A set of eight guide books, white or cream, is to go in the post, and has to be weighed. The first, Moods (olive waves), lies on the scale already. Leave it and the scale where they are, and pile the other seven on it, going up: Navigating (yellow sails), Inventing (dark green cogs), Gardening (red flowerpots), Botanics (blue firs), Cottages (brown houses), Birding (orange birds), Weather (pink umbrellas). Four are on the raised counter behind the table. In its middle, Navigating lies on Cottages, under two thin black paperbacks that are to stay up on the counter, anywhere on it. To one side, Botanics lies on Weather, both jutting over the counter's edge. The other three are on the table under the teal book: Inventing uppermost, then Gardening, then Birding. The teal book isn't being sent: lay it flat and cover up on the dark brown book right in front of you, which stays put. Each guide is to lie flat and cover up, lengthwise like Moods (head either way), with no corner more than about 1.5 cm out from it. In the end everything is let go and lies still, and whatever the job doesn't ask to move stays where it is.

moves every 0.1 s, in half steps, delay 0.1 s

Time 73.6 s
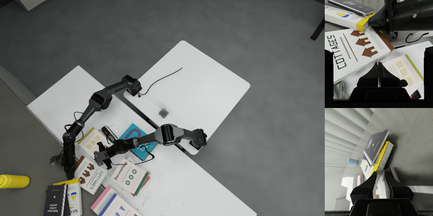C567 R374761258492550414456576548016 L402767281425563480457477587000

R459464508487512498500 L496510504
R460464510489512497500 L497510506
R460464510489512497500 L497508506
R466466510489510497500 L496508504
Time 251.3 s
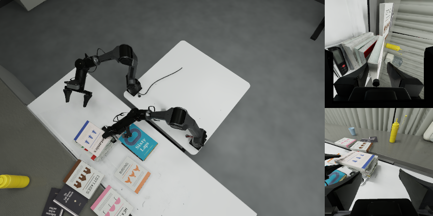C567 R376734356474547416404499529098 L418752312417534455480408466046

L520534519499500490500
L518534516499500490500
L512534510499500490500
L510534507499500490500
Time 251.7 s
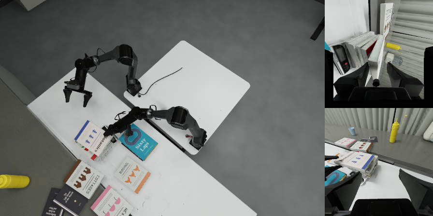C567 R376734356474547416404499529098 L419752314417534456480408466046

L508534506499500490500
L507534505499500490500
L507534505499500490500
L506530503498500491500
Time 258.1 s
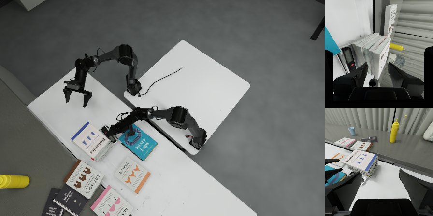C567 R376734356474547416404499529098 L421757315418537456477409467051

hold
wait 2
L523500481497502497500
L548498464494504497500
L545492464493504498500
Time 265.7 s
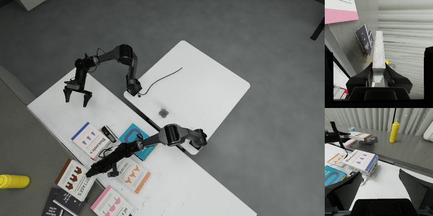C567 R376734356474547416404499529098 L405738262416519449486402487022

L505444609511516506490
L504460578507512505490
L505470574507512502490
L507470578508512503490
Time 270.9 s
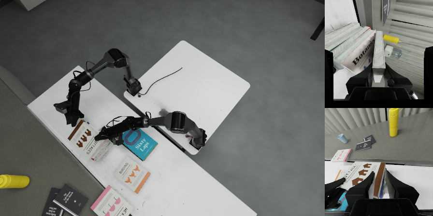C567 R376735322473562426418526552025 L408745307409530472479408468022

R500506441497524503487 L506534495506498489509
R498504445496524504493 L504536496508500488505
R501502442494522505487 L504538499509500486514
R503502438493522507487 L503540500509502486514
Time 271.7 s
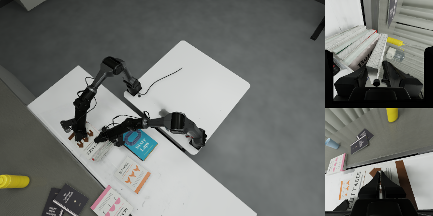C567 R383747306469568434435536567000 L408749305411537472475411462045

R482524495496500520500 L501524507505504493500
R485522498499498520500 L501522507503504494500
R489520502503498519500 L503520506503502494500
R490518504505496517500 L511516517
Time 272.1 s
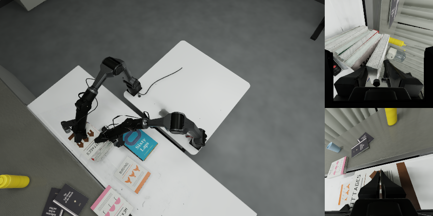C567 R382748305466565432435537567000 L408750305412538472474411462045

R491516505506496516500 L520512528
R491516505506496516500 L530510535
R490514507505496517500 L534504540
R491512505505496514500 L535502541
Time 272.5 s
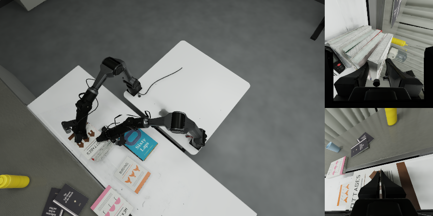C567 R382749305465564432434535567000 L411752309412540473472412461045

R491510505504496510500 L535502541
R493506504504498507500 L534506537
R494506503504498507500 L535520533
R496492504 L526528519497498494500
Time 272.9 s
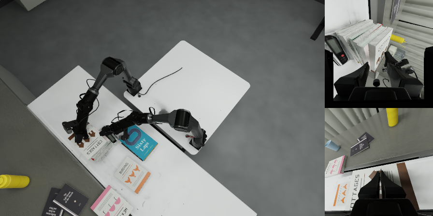C567 R382749305465564432432533566000 L416748316411537475475412460045

R496482504 L518528508496498493500
R494474505 L511526498496498493500
R494474505 L509526495495498494500
R496468504 L509528495495498494500
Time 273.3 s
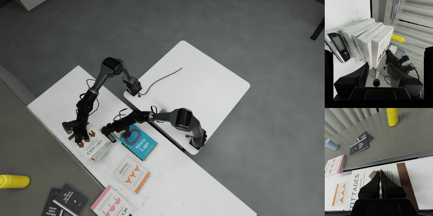C567 R382749305465566433432531566000 L417747318411537475475412460045

R494462503 L509530495496498493500
R494456503 L506524497496498496500
R493450501494502505500 L501516499
R492444500493502507500 L500512500
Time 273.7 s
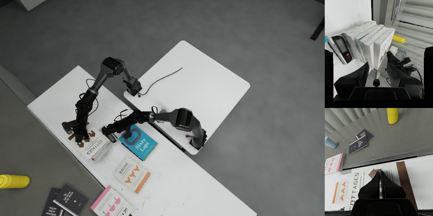C567 R382749306466568435432530567000 L418749317411538473474412461045

R490442498490502507500 L500510500
R489442497490502507500 L500510500
R487442495488502508500 L500506500
R486442494487502509500
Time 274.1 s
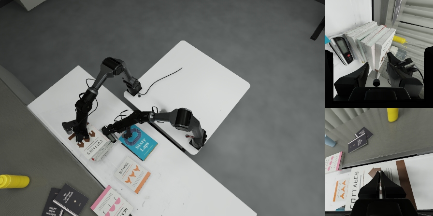C567 R383749306468570436432530567000 L418751317412539473473412461045

R486442494487502509500
R486442494485502511500
R487446495488502511500
R490456495490502509500
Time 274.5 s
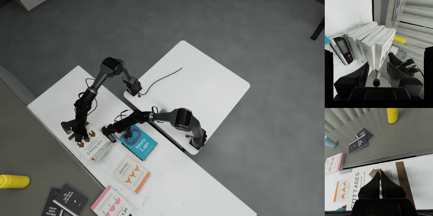C567 R382746306467568435432530567000 L418751317412539473473412461045

R492466497493502507500
R494480497494502503500
R497490497
R499496499
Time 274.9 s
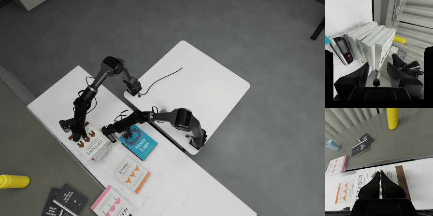C567 R381743306465566433431530566000 L418751317412539473473412461045

hold
hold
hold
hold
L525500483489502494513
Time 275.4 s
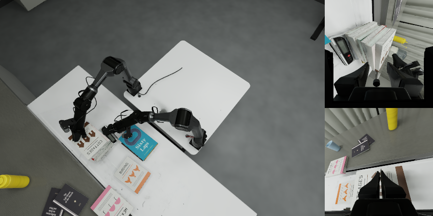C567 R381742305464565433432531566000 L418751317412539473473412461045

L551498467478504491513
L560496461472504490508
R523490492503492506521 L563490450473502492510
R544480486505486509521 L563492442475498493509
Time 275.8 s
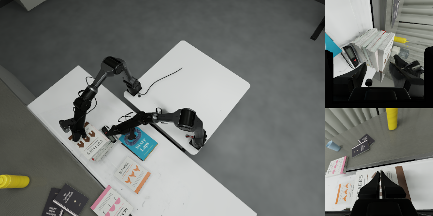C567 R381742306464565433432531566006 L427752313413541472467410472062

R562474481507480510515 L566498433476498492505
R575474478511478509523 L564504428482494492500
R576478479512478508521 L558510425487492495500
R577480481512478508511 L554514423492492497500
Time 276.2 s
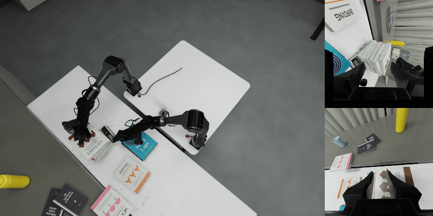C567 R391736301468565431423524559040 L437752303415541466463409481066

R553488489510484505500 L536512445496494498500
R559494487511486503515 L530514453497494497506
R570498482513488502514 L529516454499494496506
R583498478513488502508 L535518449499492496500
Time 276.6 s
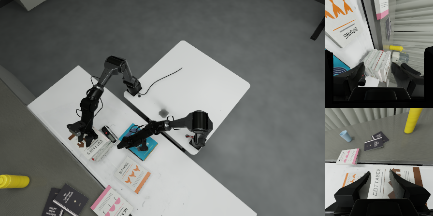C567 R400733298471566431417520553054 L443753295417541462463409483071

R589504475513490499509 L536520442500492497500
R587512474513494496509 L538520441500492497500
R585518474514496495505 L536520442500492497500
R583524472516496496509 L538520444500490497505
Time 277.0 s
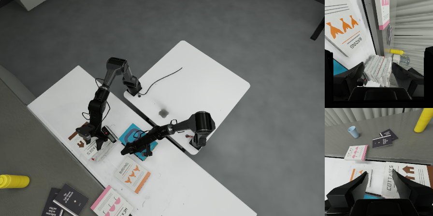C567 R415730294476568431415520549063 L449755286418542460463409482072

R583524472516496496508 L538520444500490497505
R582524474516498499500 L539520442500490497500
R583522475516498499509 L538520441500490497500
R582522477516498499509 L539520439500490497500
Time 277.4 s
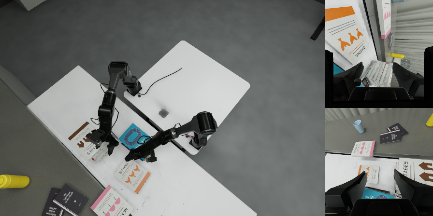C567 R429731288479571433415520548075 L456757278420543457462410481076

R580520478516498499505 L539518439500490497500
R570542479517498498506 L541518438500488497500
R560562480516500496505 L541518435499488499500
R549572482516500496500 L538518438500488500500
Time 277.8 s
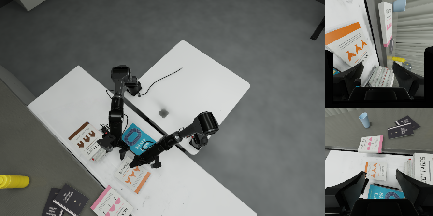C567 R442734283483575436414521547084 L462760269423544454460410481076

R527584488513502496500 L536518439500488500506
R510590491510502496500 L536518442501488499506
R500598494507502496500 L538520441500488497500
R497606494509502495500 L538524441500490497500
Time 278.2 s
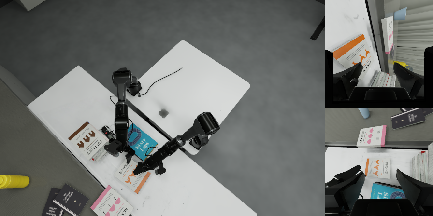C567 R447745281486578439416523549084 L468762261426545451459411480081

R494608497510502493500 L539526442500490497500
R493606498510502493500 L538530444500490497500
R493606498510502493500 L526540454499494493500
R494606500509502492500 L516548467498498491500
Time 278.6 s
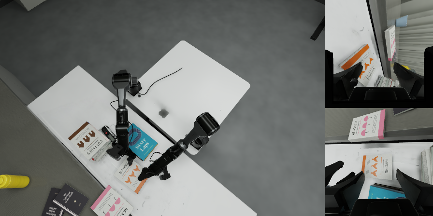C567 R446761279489580441418526551084 L474766254429548449455413480081

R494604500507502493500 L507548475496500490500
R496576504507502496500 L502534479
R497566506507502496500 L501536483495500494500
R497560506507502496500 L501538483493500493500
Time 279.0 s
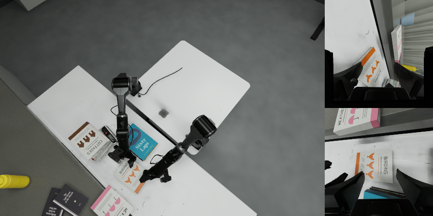C567 R446773278491581442420529552084 L475772253430553451448416484081

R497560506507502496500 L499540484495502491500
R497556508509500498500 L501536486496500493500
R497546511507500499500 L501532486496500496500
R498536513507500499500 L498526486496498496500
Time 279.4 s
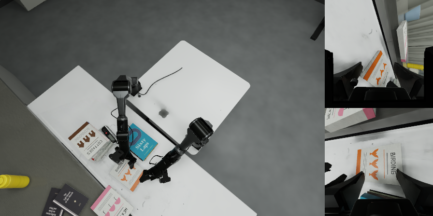C567 R445780277493582443422531554084 L475778253432556453441420488081

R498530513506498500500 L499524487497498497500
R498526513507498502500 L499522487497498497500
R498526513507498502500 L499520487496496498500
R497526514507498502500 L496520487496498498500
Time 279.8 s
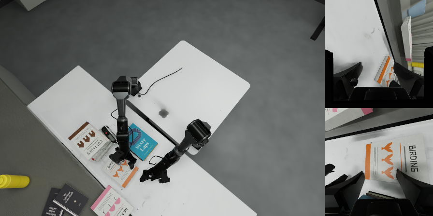C567 R445782277493582443422532554084 L475781253434559454437423492081

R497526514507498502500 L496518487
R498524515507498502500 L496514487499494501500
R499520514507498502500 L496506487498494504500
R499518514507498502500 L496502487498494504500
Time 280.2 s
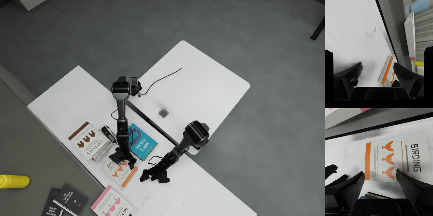C567 R445783277494582443422532554084 L475784253434560454435424494081

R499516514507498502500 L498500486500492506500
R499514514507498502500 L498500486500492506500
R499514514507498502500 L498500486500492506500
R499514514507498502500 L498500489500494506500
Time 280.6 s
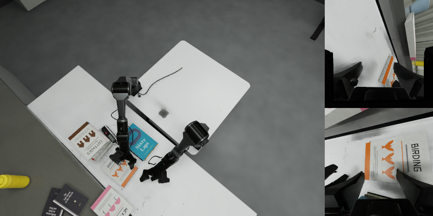C567 R445783277494582443422532554084 L475784253435560454435424493081

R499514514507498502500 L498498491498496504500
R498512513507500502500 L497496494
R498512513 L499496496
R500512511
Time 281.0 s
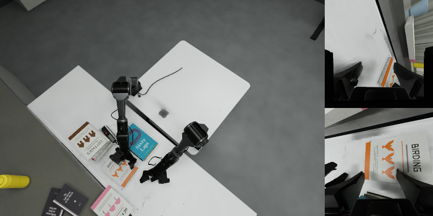C567 R445783277494582443421531553084 L475784252434558452437423492081

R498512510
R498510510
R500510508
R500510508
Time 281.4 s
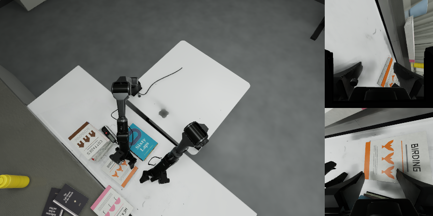C567 R445783278493582443421530553084 L475784252434558452437423492081

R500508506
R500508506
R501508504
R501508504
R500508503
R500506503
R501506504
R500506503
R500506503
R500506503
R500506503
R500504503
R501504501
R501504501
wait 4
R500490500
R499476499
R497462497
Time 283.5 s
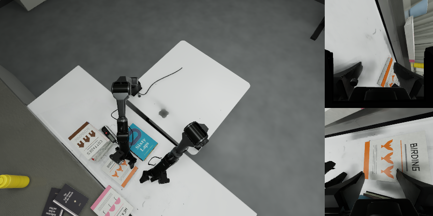C567 R445784278493583445421529554084 L475784252434558452437423492081

R497448494
R496448490495484507500
R494448484492470515500
R491446478491458522500
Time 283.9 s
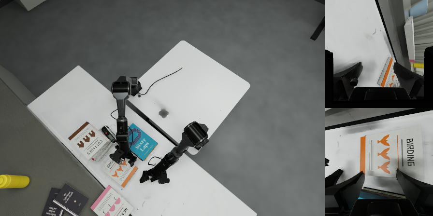C567 R445784282494588452418523553084 L475784252434558452437423492081

R490442474489454524500
R487438468486454526500
R487434463483452526500
R490430460482452525500
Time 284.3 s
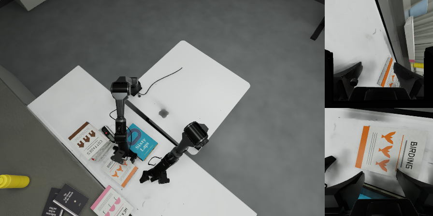C567 R444785285496591458406511533084 L475784252434558452437423492081

R489428458481452523500
R490428460481452523500
R490428460482452525500
R490430460482452525500
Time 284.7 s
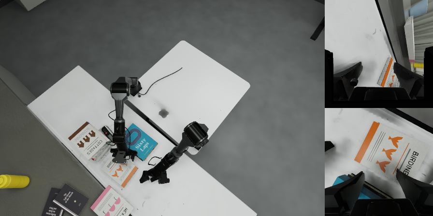C567 R443784285498592460400501508084 L475784252434558452437423492081

R489430461482452525500
R486434464482452525500
R484436465482452525500
R482438465482452525500
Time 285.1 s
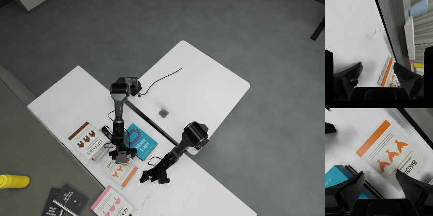C567 R442783285499593463402492482084 L475784252434558452437423492081

R479440468482452525500
R476444471483452526500
R473448473485452525500
R469452475485452525500
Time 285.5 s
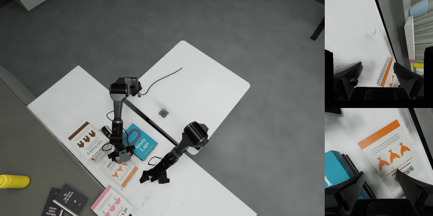C567 R439784286499594466411484458084 L475784252434558452437423492081

R467456476485450528500
R474452472482464519500
R477456475484468518500
R477456475484470518500
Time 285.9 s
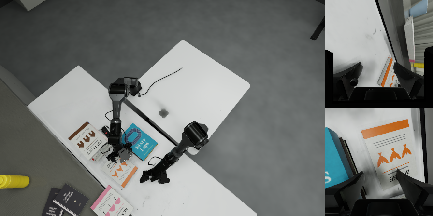C567 R436785287499594467423478440084 L475784252434558452437423492081

R477456475484468518500
R481454474482476513500
R481452471482478513496
R480452472481478515500
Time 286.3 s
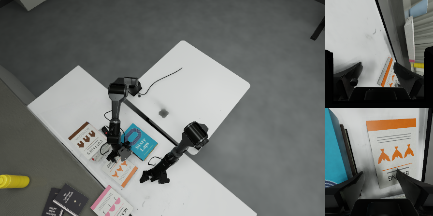C567 R434786289498595469432476430083 L475784252434558452437423492081

R478454474482474516500
R478454474482474516500
R483448467480480513500
R487444463478488509500
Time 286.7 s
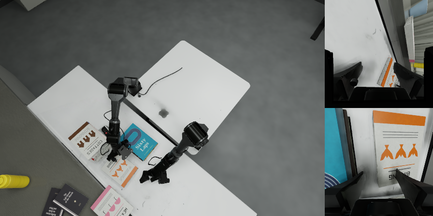C567 R433788290497596472442475423081 L475784252434558452437423492081

R489444461476492506500
R492442461477494505500
R492442461477494505500
R492442461477496505500
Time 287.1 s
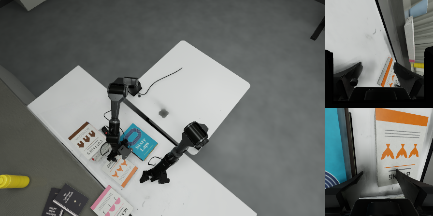C567 R432787290497596471443474422081 L475784252434558452437423492081

R492446464479496503500
R494460473483498502500
R496478484491498502500
R500492492
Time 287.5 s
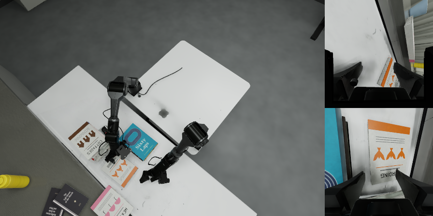C567 R431781286496593463445467423081 L475784252434558452437423492081

R500498497
hold
R501504501
R501504501
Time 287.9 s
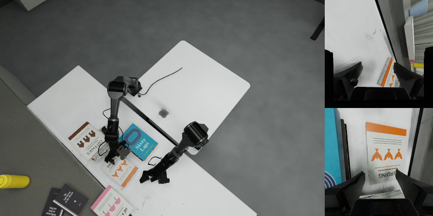C567 R431780285496592462445466424081 L475784252434558452437423492081

R501504501
R501504501
R501504501
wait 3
R499516499
R499528496
R496536493
R496538490497500500500
R495526488
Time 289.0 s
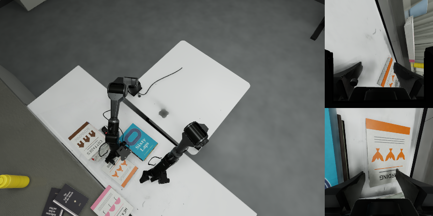C567 R431785285496593462445466423081 L475784252434558452437423492081

R494516484
R494508479
R496500472
R497494470
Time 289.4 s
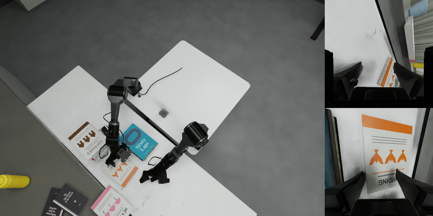C567 R431787282496593462445466423081 L475784252434558452437423492081

R498494469
R499492466
R500492465
R502490463
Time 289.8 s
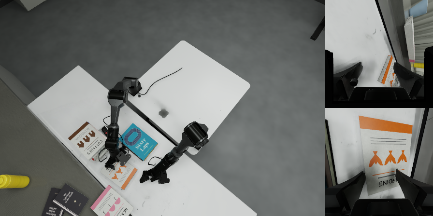C567 R430787277496593463445467423081 L475784252434558452437423492081

R502492463
R500490465
R502488463
R503488473
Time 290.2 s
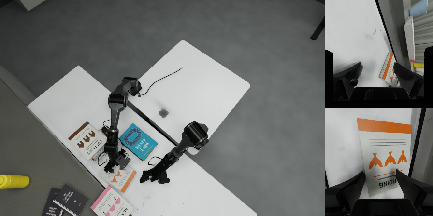C567 R429788272496593464445467423081 L475784252434558452437423492081

R502486476
R504486478
R504484475494500500500
R504484475493500498500
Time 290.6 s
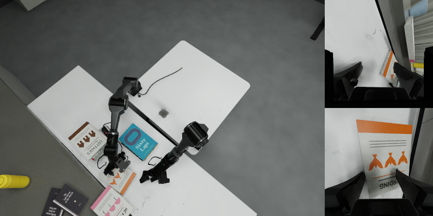C567 R430788270496593464445468423081 L475784252434558452437423492081

R504484475493500498500
R501482472493500498500
R501482475492500500500
R498482480492502500500
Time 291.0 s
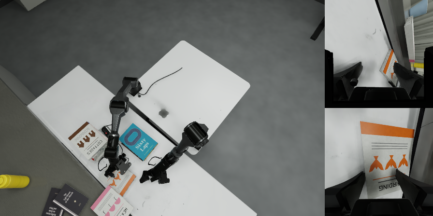C567 R431788267497594465445469422081 L475784252434558452437423492081

R496482484492502500500
R495482486492502500500
R495482486493500501500
R495482486492500500500
